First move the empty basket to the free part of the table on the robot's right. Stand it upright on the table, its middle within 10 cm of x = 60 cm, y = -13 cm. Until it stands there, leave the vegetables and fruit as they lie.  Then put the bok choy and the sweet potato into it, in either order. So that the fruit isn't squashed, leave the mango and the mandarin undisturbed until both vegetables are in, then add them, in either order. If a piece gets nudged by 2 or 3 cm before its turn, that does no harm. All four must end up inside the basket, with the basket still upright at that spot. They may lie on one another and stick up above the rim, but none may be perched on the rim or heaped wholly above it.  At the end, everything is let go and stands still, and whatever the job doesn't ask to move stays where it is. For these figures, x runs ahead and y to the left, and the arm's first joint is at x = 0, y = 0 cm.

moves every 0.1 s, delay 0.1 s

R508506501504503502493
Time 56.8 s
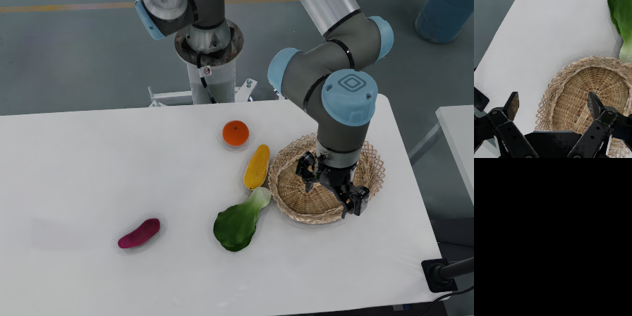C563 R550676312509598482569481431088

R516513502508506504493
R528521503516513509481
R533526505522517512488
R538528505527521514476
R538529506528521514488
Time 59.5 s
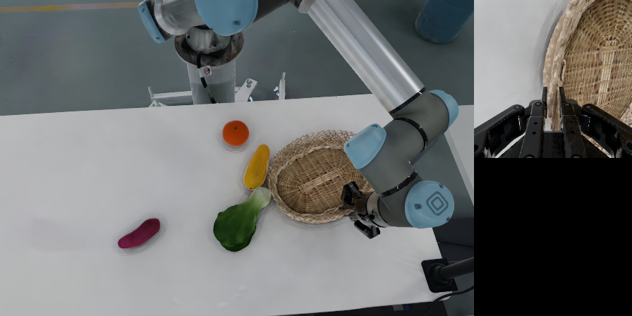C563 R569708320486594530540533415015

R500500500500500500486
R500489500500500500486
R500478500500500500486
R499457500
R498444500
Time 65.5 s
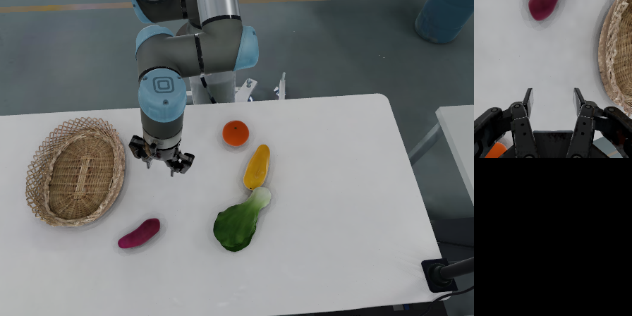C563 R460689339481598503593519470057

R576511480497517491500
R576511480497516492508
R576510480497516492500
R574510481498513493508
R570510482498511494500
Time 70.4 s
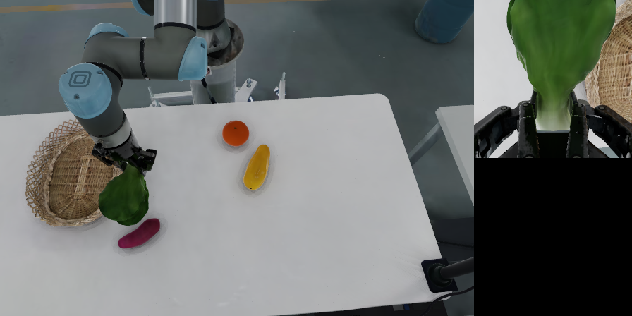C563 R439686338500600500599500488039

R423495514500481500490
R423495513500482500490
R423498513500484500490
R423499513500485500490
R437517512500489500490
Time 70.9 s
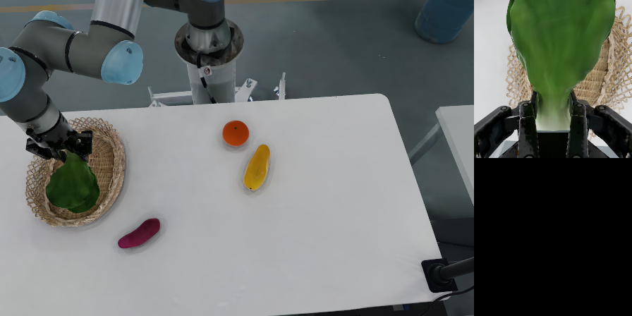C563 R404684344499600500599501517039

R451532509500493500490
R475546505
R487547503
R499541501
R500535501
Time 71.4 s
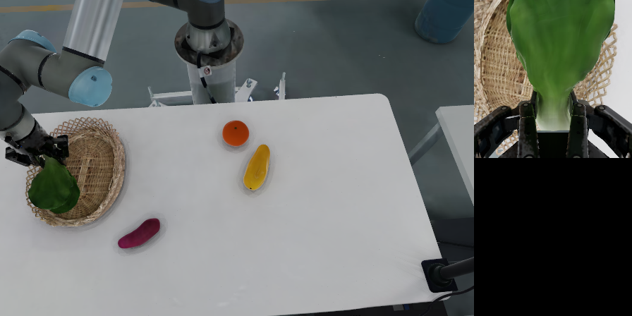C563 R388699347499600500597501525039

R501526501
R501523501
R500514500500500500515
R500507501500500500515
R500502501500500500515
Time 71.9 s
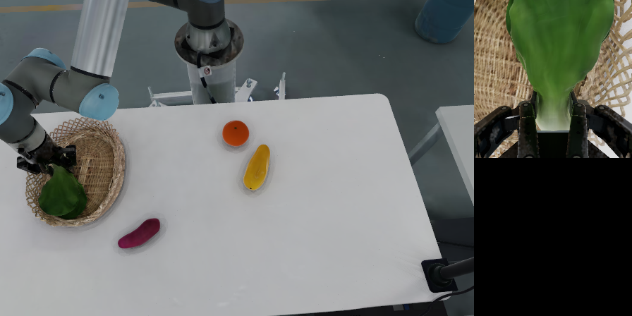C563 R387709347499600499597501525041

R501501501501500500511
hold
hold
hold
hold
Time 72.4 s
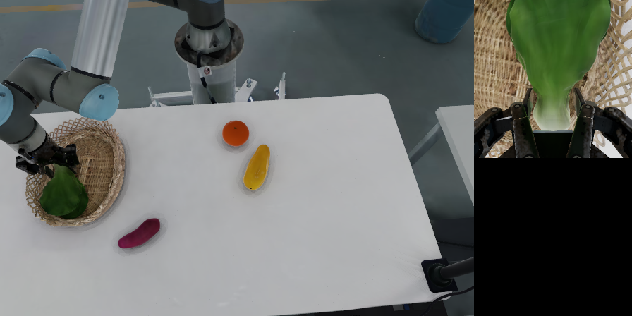C563 R388709347499600500597501525054

R500490500
R500479500
R502455498500505500500
R504440497499510500500
R518441486499521500500
R531453477499528500500
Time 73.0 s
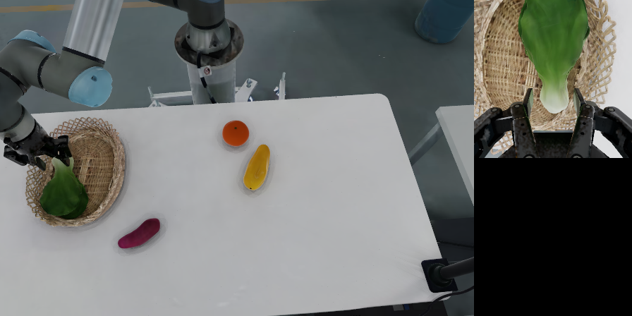C563 R389694346500600500599500517054

R550477463500535500505
R558490458500536500505
R565502454500536500506
R564504454500536500500
R564509454500536500500
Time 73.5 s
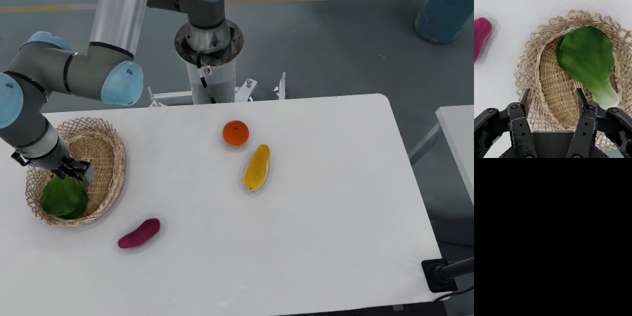C563 R412686329500600500594500465060

R563512454500537500500
R560520457500531500500
R556524460500525500500
R541524471500515500500
R529519479500510500500
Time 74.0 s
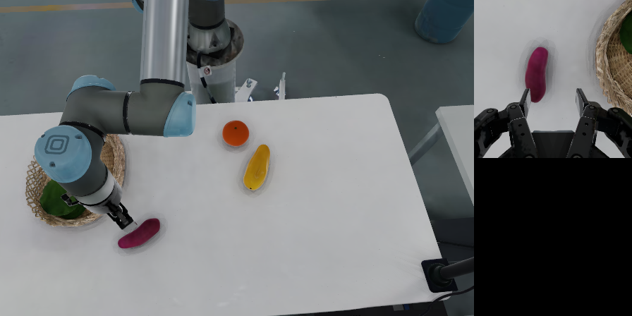C563 R439693310500600501566501425061

R512510490500504500500
R506505495
R500500500
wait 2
R500511500
R500522500
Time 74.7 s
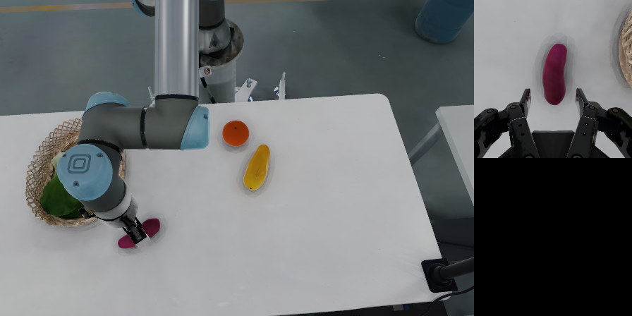C563 R444697306500600501562501421061

R500536500
R500541501
R500537501
R500528501
R500514500500500500460
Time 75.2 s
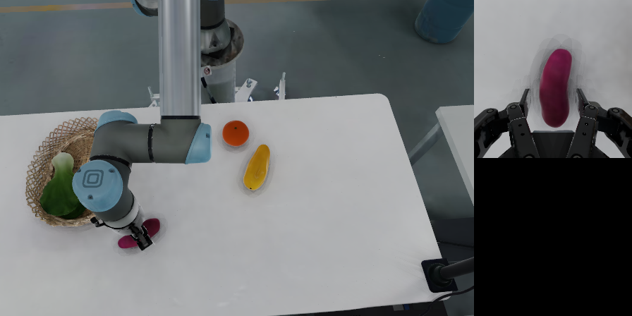C563 R444711306500600501562500421061

R500507500500500500460
R500502500500500500460
R500501501500500500460
R500501501500500500462
R500500501500500500462
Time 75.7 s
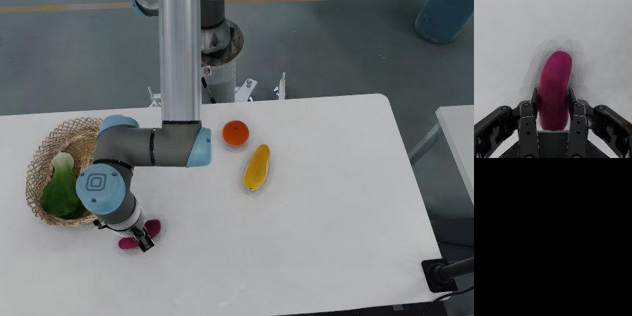C563 R444714306500600500562500421038

R500489501500500500462
R500478501
R499456501
R498442500
R494446503
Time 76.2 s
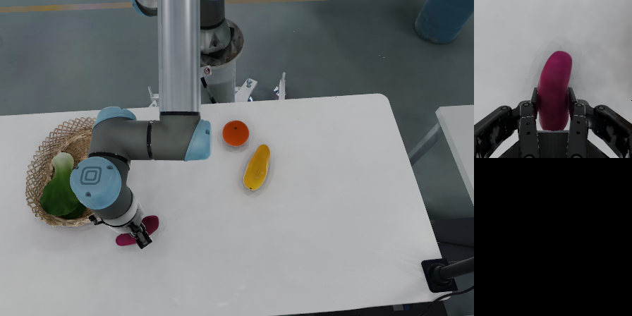C563 R444705307500600501562501421038

R491460506
R493481506
R497490502
R500497500
R500498500
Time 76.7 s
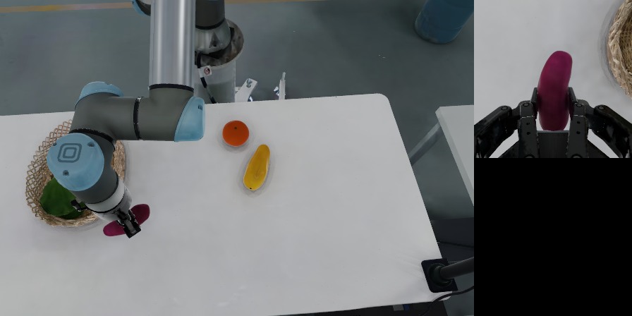C563 R441692308500600500562500421039

R500498500
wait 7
R494498509
R487497517
R473493536500502500490
R464491547
R456488560500504500490
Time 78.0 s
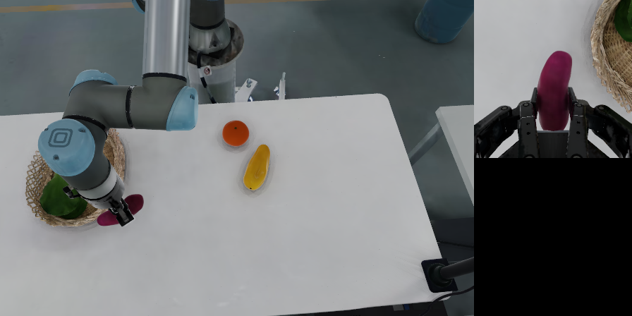C563 R436691316500600500561500421039

R455488561500504500490
R454489563500504500490
R454490563500503500490
R461508553
R469525542500502500490
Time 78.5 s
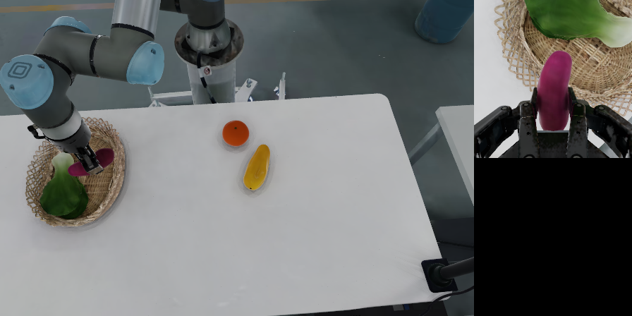C563 R415686344500600501557501418039

R483542522
R492546511
R499543502
R500536502
R500527501
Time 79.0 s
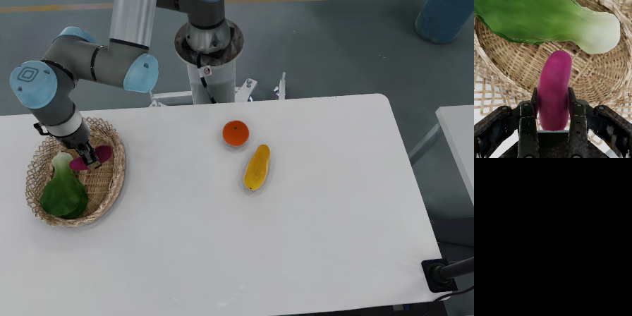C563 R409702352500600500556501417039

R500524500
R500515500500500500514
R500508500500500500513
R500502501500500500513
R500501500500500500509
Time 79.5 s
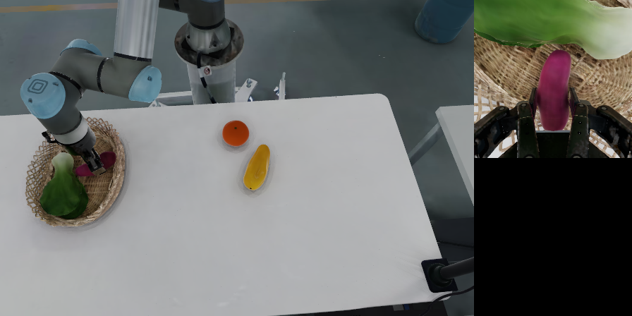C563 R409709352500600500556500417047

hold
hold
hold
R500491500
R500481500
R501458500500499500500
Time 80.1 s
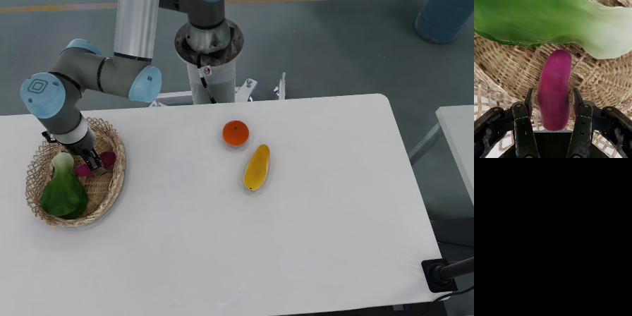C563 R409708353500600501556501417052

R502444499500498500500
R516442499499494500506
R530452498500491500506
R554474498500489500509
R566491497500489500500
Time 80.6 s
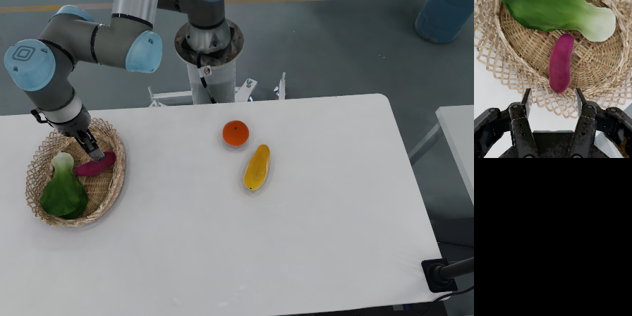C563 R416687352500600500562500421058

R576505498500488500506
R575507497500487500500
R576508497500487500506
R575509497499487500500
R576509498500487500506
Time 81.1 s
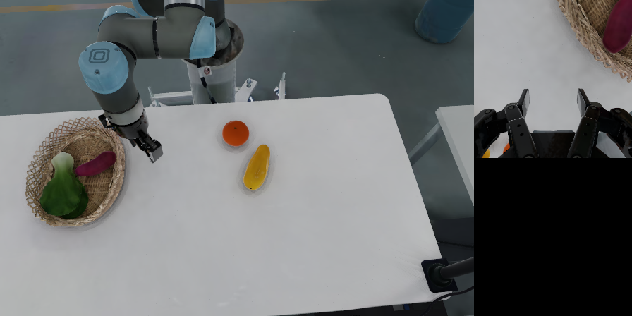C563 R449689351500600501576501435066

R575509498500487500500
R576508497500487500506
R575509497500488500500
R576510498500489500507
R575510498500490500500
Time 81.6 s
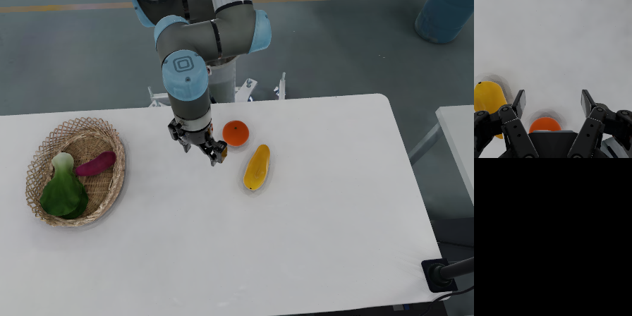C563 R483693350500600500587500451074

R572509497500491500506
R569508497500492500500
R552506498500495500500
R539504498500496500500
R517502498
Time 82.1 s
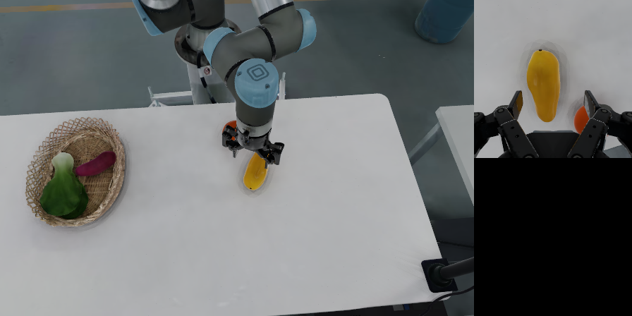C563 R512696349500600500593500462080

R508501499
hold
hold
R500510500
R500520500
R500532500
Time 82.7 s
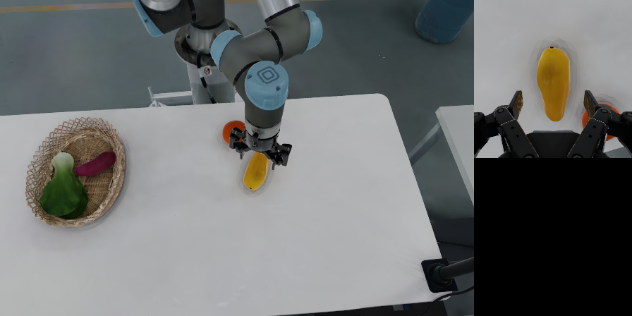C563 R516698348500600500593500464080

R500536501
R500533501
R500526501
R500514500500501500460
R500507500500501500460
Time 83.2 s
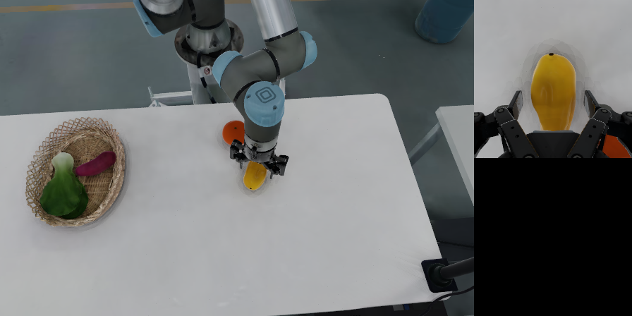C563 R516711348500600500593500464079

R500501500500500500460
R500501500500500500460
R500500500500500500460
R500500500500500500460
R500489500500500500460
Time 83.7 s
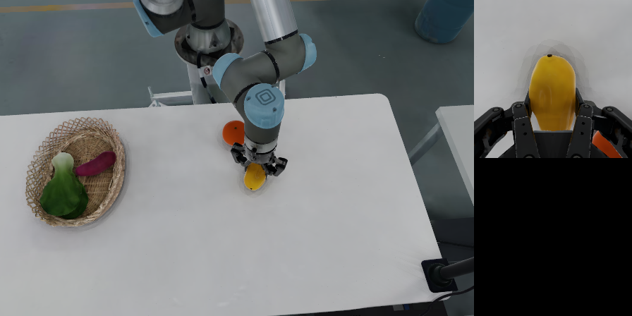C563 R516712348500600500593500463052

R500478500
R499456500
R498444500
R493447499
R489461499
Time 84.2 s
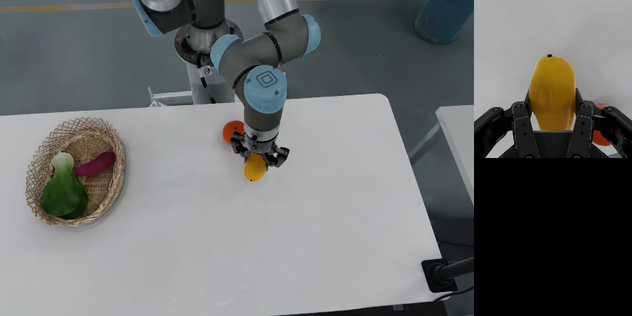C563 R515697348500600501593501463052

R491482499
R497491499
R501499500
R501500500
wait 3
R490499501500501500490
R481499503500503500490
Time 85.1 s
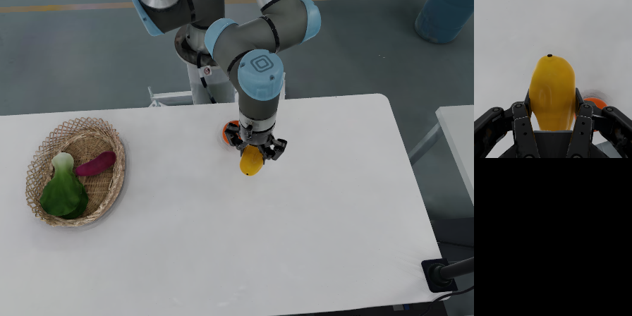C563 R512690348500600500593500463052

R459497506500508500490
R446496509500512500490
R431494510500517500490
R429494512500519500490
R426493512500523500490
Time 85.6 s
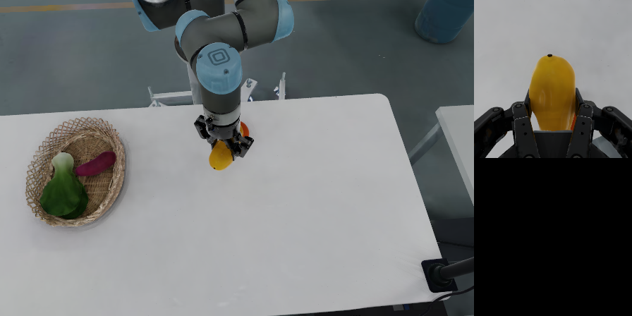C563 R491689352500600501586500448052

R426493512500524500490
R425494512500526500490
R425494512500526500490
R425494513500527500490
R425494512500527500490
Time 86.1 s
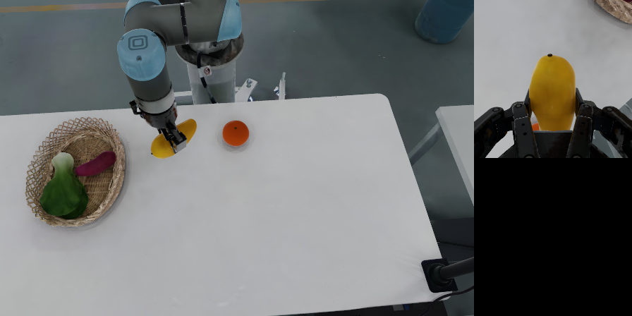C563 R458686357500600501560501420052

R426494511500527500490
R426494511500526500490
R426494512500524500490
R425494512500523500490
R426497511500521500490
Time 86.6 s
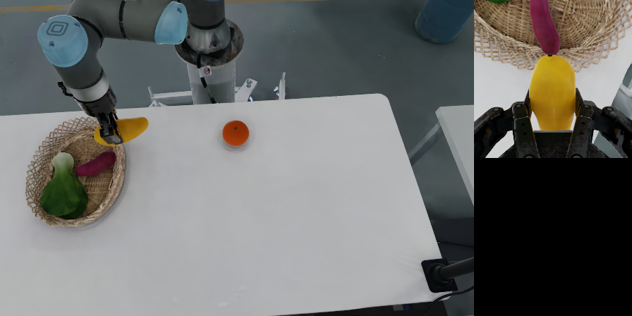C563 R425684363500600501523500403052

R428501511500520500490
R444519509500513500490
R458535507500508500490
R479545503
R490544502
